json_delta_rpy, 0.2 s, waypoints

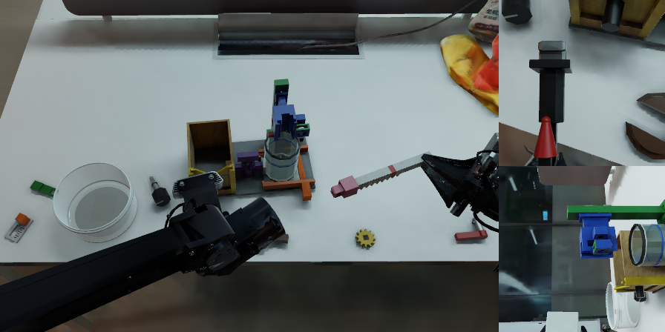R 387 -268 235, 59 81 -6, -5 -4 -100, 14. L 284 90 148, 51 23 -83, 39 -92 -2, 5. Camera -4 -5 852, 51 4 -86, 6 -100 0

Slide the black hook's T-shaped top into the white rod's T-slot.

{"right": {"position": {"x": 5.3, "y": -3.7, "z": 0.0}, "rotation": {"roll": -0.5, "pitch": -0.1, "yaw": -1.9}, "grip": 0.00}, "left": {"position": {"x": -3.5, "y": -21.4, "z": 13.2}, "rotation": {"roll": -0.5, "pitch": 0.0, "yaw": -12.0}, "grip": 0.00}}
